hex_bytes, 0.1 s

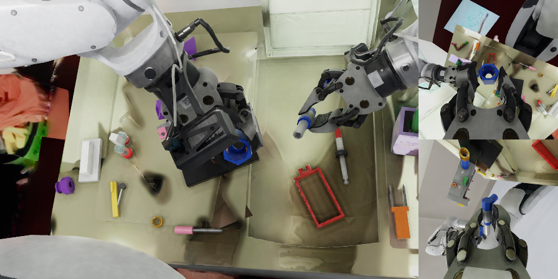R -1 671 270, -86 46 -23, 46 48 -75, 20. L -90 551 187, 48 76 -45, -87 31 -39, 43. Camera 847, -21 92 34, 97 23 0

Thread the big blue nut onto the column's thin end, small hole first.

6F87428217CB7F0821FFF84B79F7A38178A1867FFF
